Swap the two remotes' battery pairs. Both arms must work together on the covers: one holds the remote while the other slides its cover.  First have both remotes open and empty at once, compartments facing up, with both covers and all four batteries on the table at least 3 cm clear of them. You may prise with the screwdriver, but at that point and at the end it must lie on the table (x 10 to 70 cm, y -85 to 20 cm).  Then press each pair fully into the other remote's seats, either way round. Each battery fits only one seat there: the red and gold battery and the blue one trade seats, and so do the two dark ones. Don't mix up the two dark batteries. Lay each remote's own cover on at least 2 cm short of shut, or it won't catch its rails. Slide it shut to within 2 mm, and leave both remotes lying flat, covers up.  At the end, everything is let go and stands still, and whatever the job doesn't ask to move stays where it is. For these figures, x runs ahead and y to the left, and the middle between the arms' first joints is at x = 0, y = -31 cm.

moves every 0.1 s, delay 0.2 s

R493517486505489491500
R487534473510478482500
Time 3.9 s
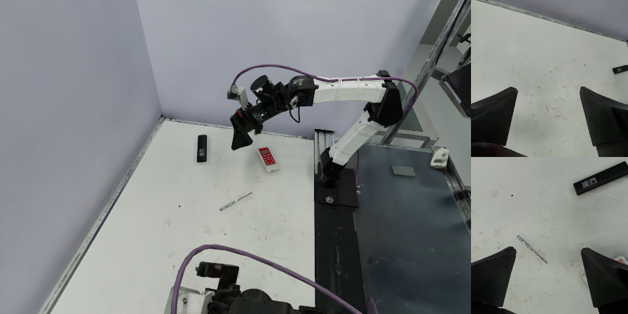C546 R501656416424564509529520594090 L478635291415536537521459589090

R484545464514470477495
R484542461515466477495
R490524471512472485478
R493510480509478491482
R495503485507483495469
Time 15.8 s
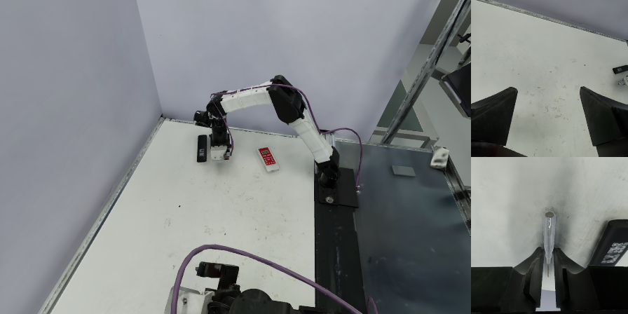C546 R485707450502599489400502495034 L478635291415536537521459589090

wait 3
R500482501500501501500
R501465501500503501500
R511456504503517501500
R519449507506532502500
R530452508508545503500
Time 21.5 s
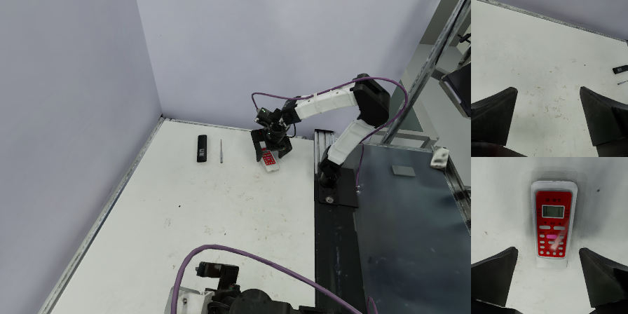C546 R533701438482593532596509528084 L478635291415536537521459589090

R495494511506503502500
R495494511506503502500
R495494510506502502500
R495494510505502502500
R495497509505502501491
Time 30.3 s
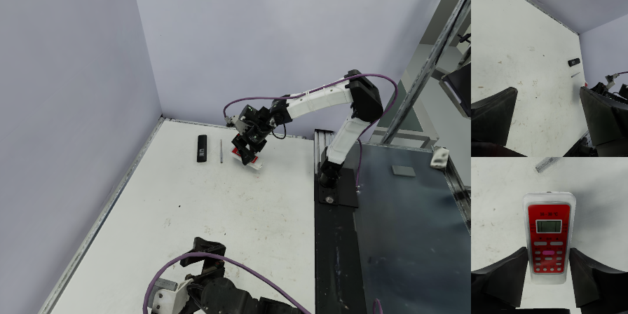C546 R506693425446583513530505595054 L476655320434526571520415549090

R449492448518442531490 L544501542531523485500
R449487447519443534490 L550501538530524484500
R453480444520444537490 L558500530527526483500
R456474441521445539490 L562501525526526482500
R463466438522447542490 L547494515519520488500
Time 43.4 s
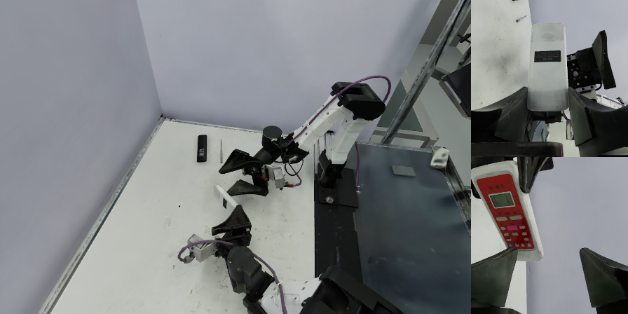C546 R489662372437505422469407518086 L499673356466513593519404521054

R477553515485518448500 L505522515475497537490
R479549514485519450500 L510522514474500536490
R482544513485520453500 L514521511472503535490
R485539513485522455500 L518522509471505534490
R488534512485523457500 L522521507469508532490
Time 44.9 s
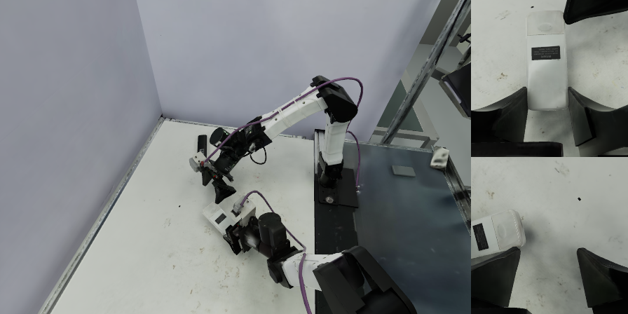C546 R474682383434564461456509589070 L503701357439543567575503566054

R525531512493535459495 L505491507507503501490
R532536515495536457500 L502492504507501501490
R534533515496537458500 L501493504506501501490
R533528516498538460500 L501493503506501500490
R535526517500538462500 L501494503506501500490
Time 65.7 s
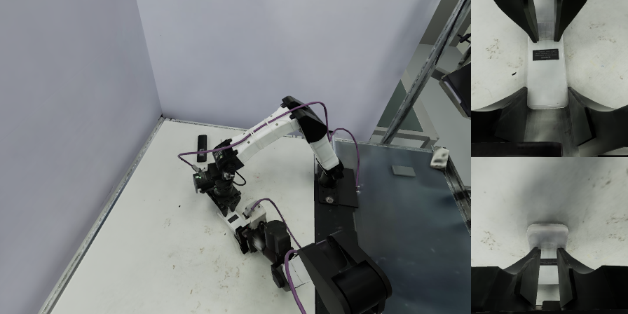C546 R493704377490598515578499562021 L506705361444536574580499561054

R496552549522505496500 L507531482487500495490
R496552549522505496500 L508531482487500495490
R496552549522505496500 L508531482487500495490
R496552549522505496500 L508531482487500495490
R496552549522505496500 L507531482487500495490
R496552549522505496500 L507531481487500495490
R496552549522505496500 L507531482487500495490
R500500500500500500500 L507531482487500495490
L508531482487500495490
R500501501 L508531482487500495490
R499502504 L508531482487500495490
R498500505 L507531482487500495490
R496499507 L507531482487500495490
R496501507 L507531482487500495490
R496503507 L508531482487500495490
R496503506 L508532482487500495490
R496502506 L508531482487500495490
R496502506 L507531481487500495490
R496503506 L507531482487500495490
R496502506 L507531482487500495490
R496502506 L508531482487500495490
R496502506 L507531482487500495490
R496502506 L507531482487500495490
R496502506 L507531482487500495490
R496502505 L508531482487500495490
R496502505 L508531482487500495490
R497502504 L508531482487500495490
R498502500 L507531482487500495490
R498502499 L507531482487500495490
R499502499 L507531482487500495490
R499502499 L508531482487500495490
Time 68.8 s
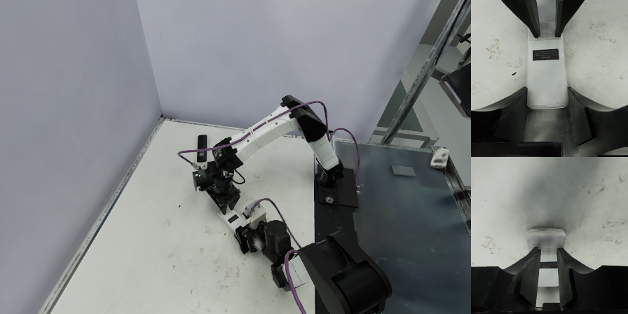C546 R492704379490598516579499561021 L506705361444536574580499561054

R499502498 L507531482487500495490
R499502498 L507531482487500495490
R499502498 L507531482487500495490
R499502498 L508531482487500495490
R499502498 L508531482487500495490
R499502498 L508531482487500495490
R499502498 L507531482487500495490
R499502498 L507531482487500495490
R499502499 L507531482487500495490
R500503499 L508531482487500495490
R501502499 L508531482487500495490
R501502499 L507531482487500495490
R504512505502501497500 L507531482487500495490
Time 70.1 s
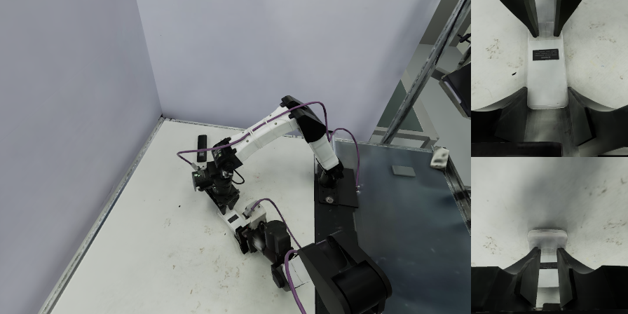C546 R492704379490598516578498562021 L506705361444536574580499561054

R506521512505501495500 L507531482487500495490
R507528517507501493500 L508531482487500495490
R508533522509502492500 L508531482487500495490
R508538527510502491500 L507531482487500495490
R506538529510503492500 L507531482487500495490
R505541532510503491500 L507531482487500495490
R505544536511504491500 L508531482487500495490
R504547539512504491500 L508531482487500495490
R504549541514504492500 L507531482487500495490
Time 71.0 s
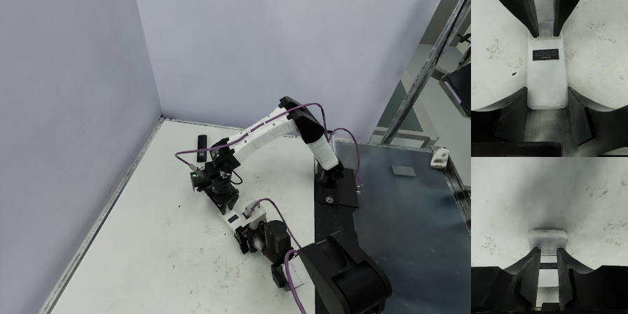C546 R492704379492599515577497563021 L506705361444536574580499561054

R504551544515505492500 L507531482487500495490
R503553547517505492500 L507531482487500495490
R503555549517505492500 L508531482487500495490
R502555550518506493500 L507531482487500495490
R500555551518506494500 L507531482487500495490
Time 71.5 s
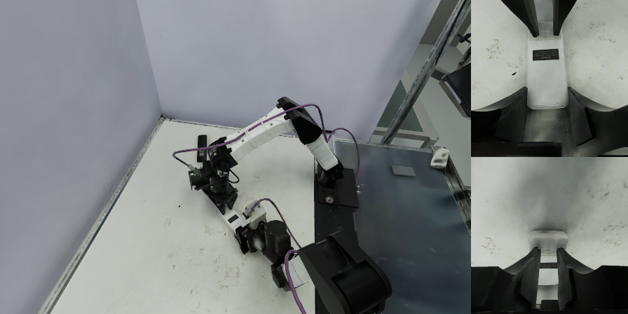C546 R491704379495599512576496564021 L506705361444536574580499561054

R499555552519506494500 L507531482487500495490
R498555554519506494500 L508531482487500495490
R497555555520506495500 L508531482487500495490
R497555555520506495500 L508531482487500495490
R496554556521506496500 L507531482487500495490
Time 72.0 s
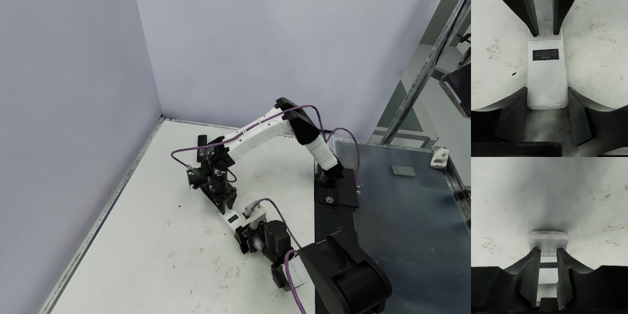C546 R491704379497599510576496565021 L506705361444536574580499561054

R495554557521507496500 L507531482487500495490
R494554558521507497500 L507531482487500495490
R493554559522507497500 L507531482487500495490
R492554560522507497500 L507531482487500495490
R491554561522507498500 L508531482487500495490
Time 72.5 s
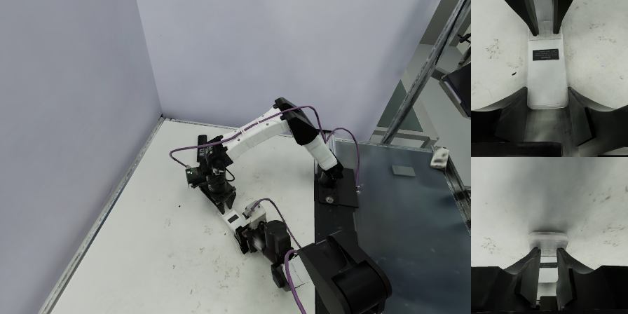C546 R491704380498600509575496566021 L506705361444536574580499561054

R492555560522507497500 L508531482487500495490
R500500500500500500500 L508531482487500495490
R500500500500500500500 L507531482487500495490
R505498495 L507531482487500495490
R505498495 L507531482487500495490
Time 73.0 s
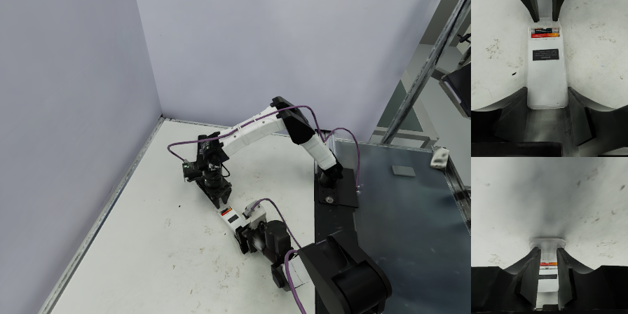C546 R486705386495599512578496562021 L506705361444536574580499561054

R505498495 L507531482487500495490
R503491494495498499511 L508531482487500495490
R502484494492498499511 L508531482487500495490
R501484493491498499524 L508531482487500495490
R501486492490498499516 L507531482487500495490
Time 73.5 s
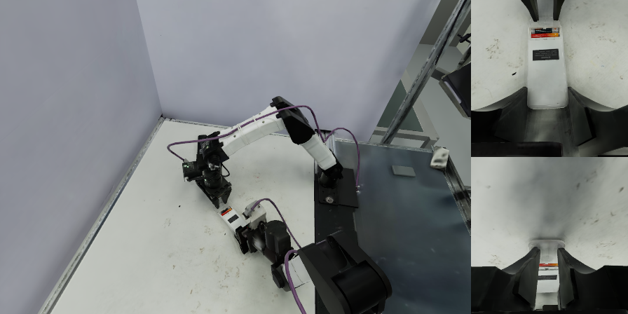C546 R486704385495599511577497563030 L506705361444536574580499561054

R502491494491499498526 L507531482487500495490
R503493495491500497516 L507531482487500495490
R502494494491500497526 L507531482487500495490
R501496494491500497516 L507531482487500495490
R503498495493500497512 L508531482487500495490
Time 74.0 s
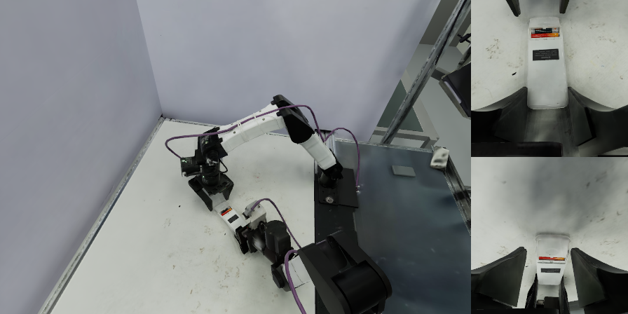C546 R484701384493600504576502564065 L506705361444536574580499561054

R506500495494500496500 L508531482487500495490
R507501495495500496500 L508531482487500495490
R507500495496500496500 L507531482487500495490
R507501496496500497500 L507531482487500495490
R506500496496500497500 L507531482487500495490
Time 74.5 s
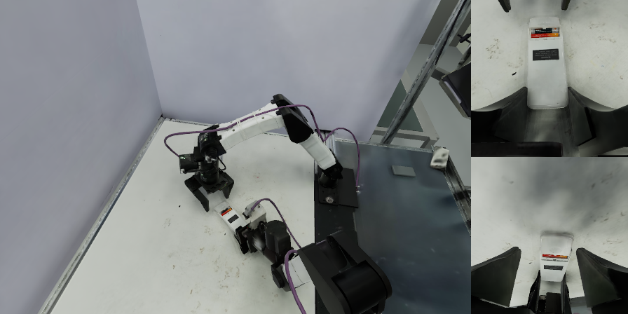C546 R483701384493600501576504565076 L506705361444536574580499561054

R506500496496500497500 L507531482487500495490
R506500496496500497500 L507531482487500495490
R506500496496500497500 L508531482487500495490
R506500496497500497500 L508531482487500495490
R506500497497500497500 L508531482487500495490
R505501498498500497500 L507531482487500495490
R504501499 L507531482487500495490
R504501499 L507531482487500495490
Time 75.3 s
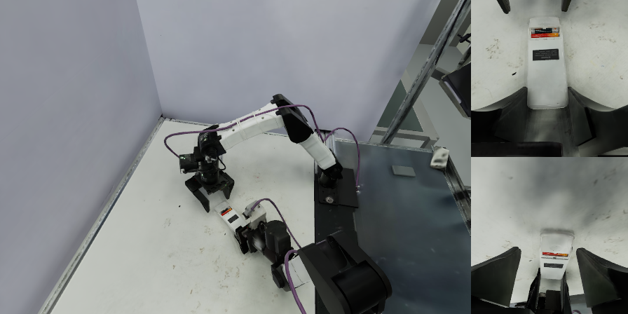C546 R484701383494600499576505565076 L506705361444536574580499561054

R503500499 L507531482487500495490
R503500499 L507531482487500495490
R502500499 L507531482487500495490
R502500499 L508531482487500495490
R502500499 L508531482487500495490
R502500499 L508531482487500495490
R502500499 L507531482487500495490
L507531482487500495490
R503503500 L507531482487500495490
R504505501500501498500 L508531482487500495490
R504507501 L507531482487500495490
R506509502500501497500 L507532482487500495490
R507512502500500496500 L507531482487500495490
R507512502500500496500 L508531482487500495490
R508514502500500496500 L508531482487500495490
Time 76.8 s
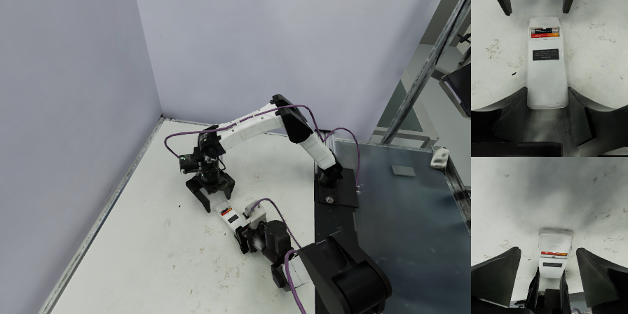C546 R484701383496600498576504565076 L506705361444536574580499561054

R508514501501500496500 L508531482487500495490
R508514501501500496500 L507531482487500495490
R509515501501500495500 L507531482487500495490
R509517501501500495500 L507531482487500495490
R509515501501500496500 L507531482487500495490
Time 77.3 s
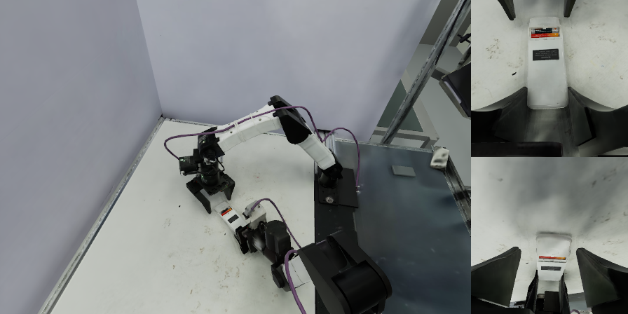C546 R485704384499600499576502565076 L506705361444536574580499561054

R509514501501500496500 L507531482487500495490
R509515501501500496500 L507531482487500495490
R508515501501500496500 L508531482487500495490
R509517501501500495500 L508531482487500495490
R509517501501500495500 L508531482487500495490
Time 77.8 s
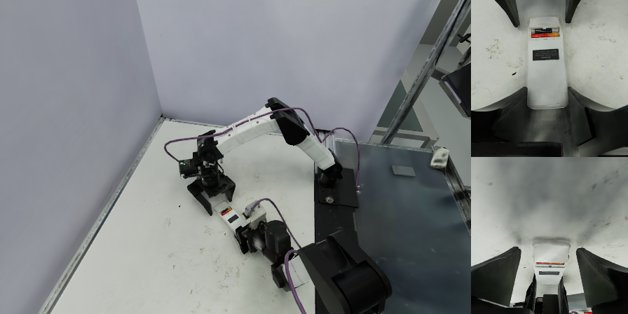C546 R486707384502600499576499565076 L506705361444536574580499561054

R508515501501500496500 L507531482487500495490
R500500500500500500500 L507531482487500495490
L507531482487500495490
L507531482487500495490
L508531482487500495490
R500500500500500500462 L508531482487500495490
R500501500500500500462 L508531482487500495490
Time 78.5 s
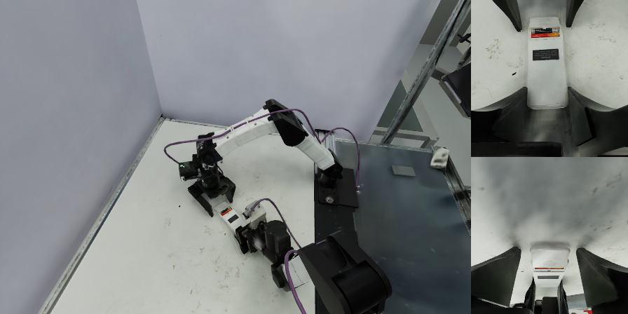C546 R486708384503600499576498565071 L506705361444536574580499561054

R500500500500500500472 L507531482487500495490
R500501500500500500489 L507531482487500495490
R500500500500500500489 L507531482487500495490
R500501500500500500489 L507531482487500495490
R494494508502500502490 L507531482487500495490
R487487515504500503490 L508531482487500495490
R480485524509500508490 L508531482487500495490
R478487529514501511490 L508531482487500495490
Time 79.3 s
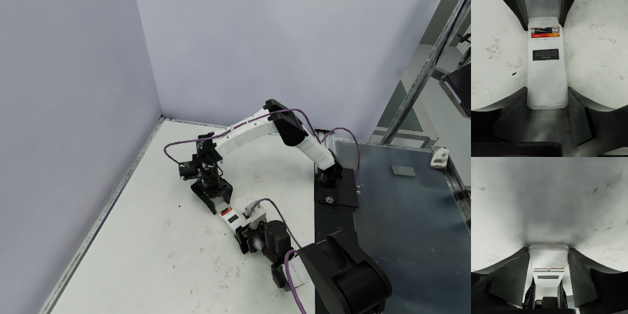C546 R485707384502600499576499565051 L506705361444536574580499561054

R487494525514500508490 L507531482487500495490
R485494522514500510490 L507531482487500495490
R484492521514500511490 L507531482487500495490
R482491520513500512490 L508531482487500495490
R483490519512500512490 L507531482487500495490
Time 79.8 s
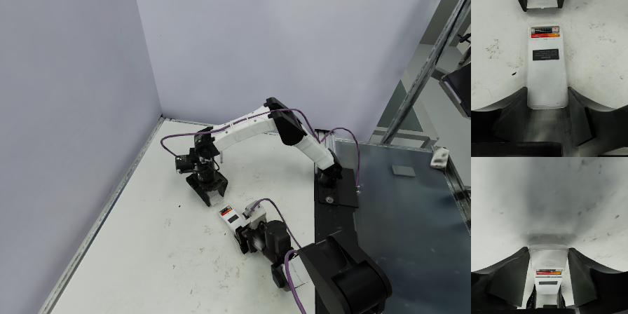C546 R479706392494599511577497564051 L506705361444536574580499561054

R488489515510500510490 L507531482487500495490
R491491513509500508490 L507531482487500495490
R492493512508501508490 L508531482487500495490
R492494511507501508490 L508531482487500495490
R493496511507500508490 L507531482487500495490
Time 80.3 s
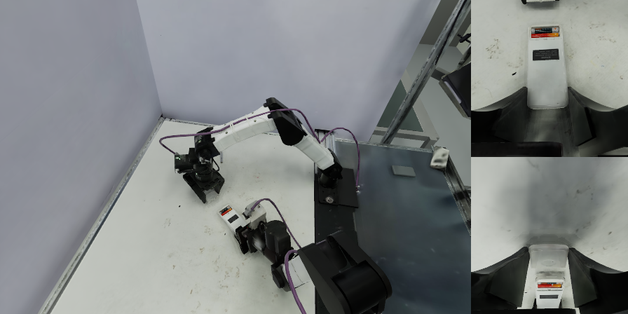C546 R476707395489598519577497564051 L506705361444536574580499561054

R492496510507500508490 L507531482487500495490
R492494509506500508490 L507531482487500495490
R493494509506501507490 L508531482487500495490
R495494508505501506490 L508531482487500495490
R496494508505501505490 L507531482487500495490
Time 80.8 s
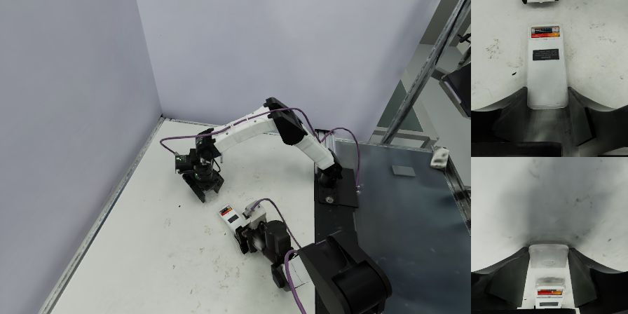C546 R475708396486597520576498565051 L506705361444536574580499561054

R496494507505501505490 L507531482487500495490
R497494507505501505490 L507531482487500495490
R497494507505501505490 L508531482487500495490
R497494507505501505490 L508531482487500495490
R497494507505501505490 L507531482487500495490
R497494507505501505490 L507531482487500495490
R497494507504501504490 L507531482487500495490
R497494505503501503490 L508531482487500495490
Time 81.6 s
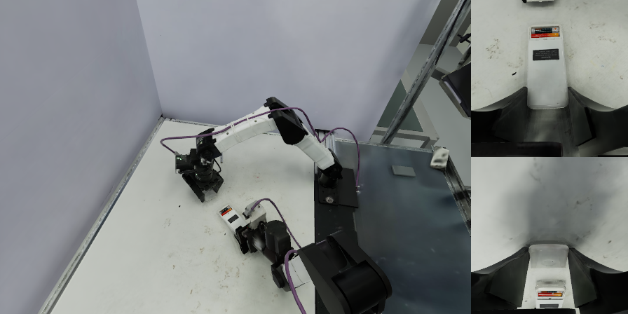C546 R475707397484596522576498564051 L506705361444536574580499561054

R498495502 L507531482487500495490
R499495500 L507531482487500495490
R500495498 L507531482487500495490
R500496498 L508531482487500495490
R500495498499500501517 L508531482487500495490
